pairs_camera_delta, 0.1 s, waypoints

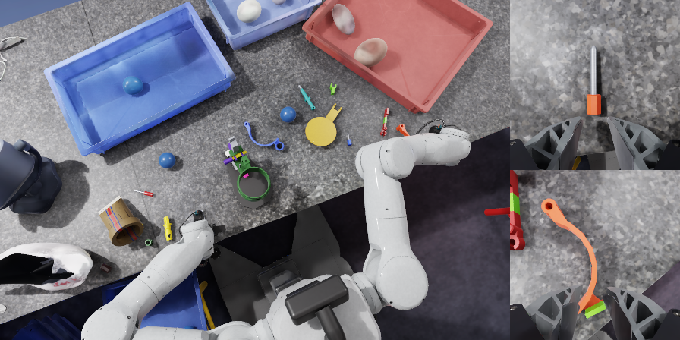R 602 -73 1250, 6 -3 100, 94 33 -5, 26. L -177 220 1196, -5 8 100, 97 -25 7, 24. Camera 1257, 0 -24 -97

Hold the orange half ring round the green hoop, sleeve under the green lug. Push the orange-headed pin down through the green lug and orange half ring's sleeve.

R: position x=+0 y=-2 z=+13 rotation rx=-0.5 ry=-0.5 rz=+0.7 grip=-1 | L: position x=-2 y=+1 z=+14 rotation rx=+0.4 ry=+0.1 rz=+0.5 grip=+1
